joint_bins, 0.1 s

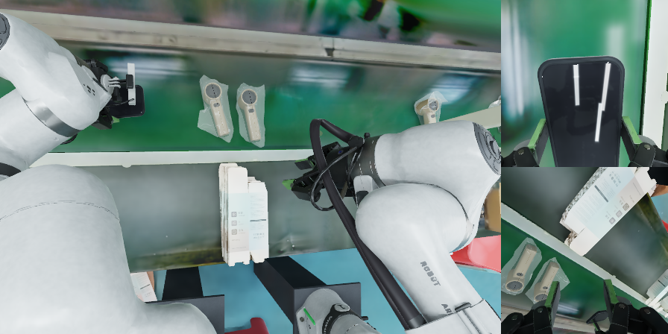R joints -8 -11 23 -133 30 119 133, 438 -22 273, -9 36 -93, -73 61 30, 51. L joints 10 32 9 -102 -23 127 120, 614 389 92, 0 -24 -97, -100 -8 2, 79. Camera 431 219 854, 4 -23 -97, 1 -97 23

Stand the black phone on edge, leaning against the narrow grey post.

128 137 128 137 127 123 132 154 127 122 126 121 120 130 119 118
